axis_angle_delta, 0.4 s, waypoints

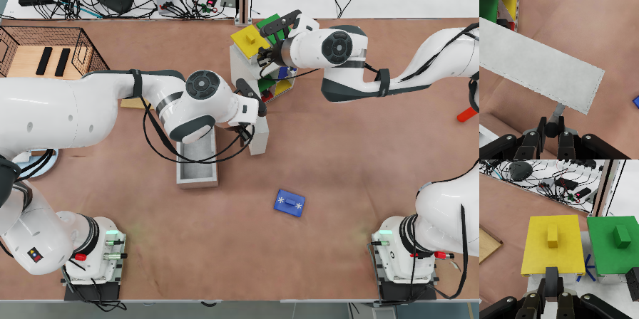R 553 -55 287, 58 38 -72, 55 -84 0, 17. L 319 21 207, 16 -24 -96, -82 -57 0, 18. Camera -90 27 1044, 34 0 -94, 0 -100 0

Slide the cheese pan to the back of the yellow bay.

right position: -4.5 -2.9 3.6; rotation: -0.67 0.71 0.20 0.4; gripper: 0.0
left position: 0.0 0.0 0.0; rotation: 0.60 -0.65 -0.46 0.1; gripper: 0.0
